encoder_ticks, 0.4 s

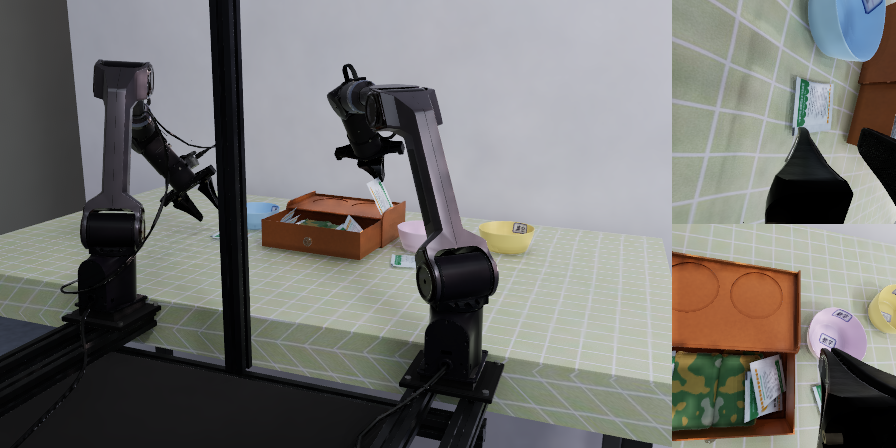R joints 40 126 -116 -30 61 47, 467 -11 168, 61 -11 -79, 1 -99 15, 1. L joints 30 111 -72 -49 59 39, 395 376 71, 38 -45 -81, 21 -81 55, 47. Camera -841 -483 419, 89 39 -25, 40 -92 0
2499,3484,732,1706,2747,2577,1,2386,3310,1224,1493,2720,2492,47

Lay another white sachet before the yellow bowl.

2346,3341,1097,1600,2470,2451,0,2004,3147,1202,1995,2598,1933,32
